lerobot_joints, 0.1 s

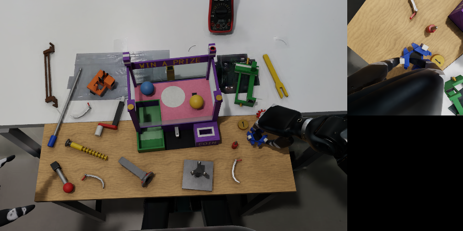R joints -47 -57 49 3 -21 -14 32, 429 -234 42, -14 12 -98, 71 70 -1, 15, tips -6 91 167, -6 133 175, -16 97 119, -34 98 119, -51 98 109. L joints 21 56 28 -43 -7 18 -10, 298 323 213, 49 -65 -57, 86 28 42, 95, tips -16 65 170, -18 177 172, 1 103 121, 22 107 121, 38 110 118. Camera 149 -7 872, 40 1 -92, -3 -100 -3
{"right_j1.pos": -46.7, "right_j2.pos": -57.1, "right_j3.pos": 48.6, "right_j4.pos": 3.1, "right_j5.pos": -20.6, "right_j6.pos": -13.9, "right_j7.pos": 31.7, "right_grip.pos": 16, "right_thumb_x.pos": -5.6, "right_thumb_y.pos": 91.1, "right_thumb_z.pos": 167.3, "right_index_x.pos": -5.7, "right_index_y.pos": 132.7, "right_index_z.pos": 175.5, "right_middle_x.pos": -16.3, "right_middle_y.pos": 96.6, "right_middle_z.pos": 119.3, "right_ring_x.pos": -33.9, "right_ring_y.pos": 97.6, "right_ring_z.pos": 119.0, "right_little_x.pos": -50.8, "right_little_y.pos": 97.8, "right_little_z.pos": 108.7, "left_j1.pos": 21.0, "left_j2.pos": 56.3, "left_j3.pos": 27.7, "left_j4.pos": -43.1, "left_j5.pos": -7.0, "left_j6.pos": 18.2, "left_j7.pos": -10.4, "left_grip.pos": 100, "left_thumb_x.pos": -15.8, "left_thumb_y.pos": 65.5, "left_thumb_z.pos": 170.1, "left_index_x.pos": -18.0, "left_index_y.pos": 176.6, "left_index_z.pos": 172.2, "left_middle_x.pos": 1.1, "left_middle_y.pos": 103.1, "left_middle_z.pos": 121.5, "left_ring_x.pos": 21.8, "left_ring_y.pos": 106.8, "left_ring_z.pos": 120.8, "left_little_x.pos": 37.6, "left_little_y.pos": 109.9, "left_little_z.pos": 117.7}

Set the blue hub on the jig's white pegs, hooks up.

{"right_j1.pos": -51.6, "right_j2.pos": -57.8, "right_j3.pos": 49.9, "right_j4.pos": -8.4, "right_j5.pos": -17.7, "right_j6.pos": -3.8, "right_j7.pos": 37.4, "right_grip.pos": 0, "right_thumb_x.pos": -5.6, "right_thumb_y.pos": 91.1, "right_thumb_z.pos": 167.3, "right_index_x.pos": -5.7, "right_index_y.pos": 132.7, "right_index_z.pos": 175.5, "right_middle_x.pos": -16.3, "right_middle_y.pos": 96.6, "right_middle_z.pos": 119.3, "right_ring_x.pos": -33.9, "right_ring_y.pos": 97.6, "right_ring_z.pos": 119.0, "right_little_x.pos": -50.8, "right_little_y.pos": 97.8, "right_little_z.pos": 108.7, "left_j1.pos": 21.0, "left_j2.pos": 56.3, "left_j3.pos": 27.7, "left_j4.pos": -43.1, "left_j5.pos": -7.0, "left_j6.pos": 18.2, "left_j7.pos": -10.4, "left_grip.pos": 100, "left_thumb_x.pos": -15.8, "left_thumb_y.pos": 65.5, "left_thumb_z.pos": 170.1, "left_index_x.pos": -18.0, "left_index_y.pos": 176.6, "left_index_z.pos": 172.2, "left_middle_x.pos": 1.1, "left_middle_y.pos": 103.1, "left_middle_z.pos": 121.5, "left_ring_x.pos": 21.8, "left_ring_y.pos": 106.8, "left_ring_z.pos": 120.8, "left_little_x.pos": 37.6, "left_little_y.pos": 109.9, "left_little_z.pos": 117.7}
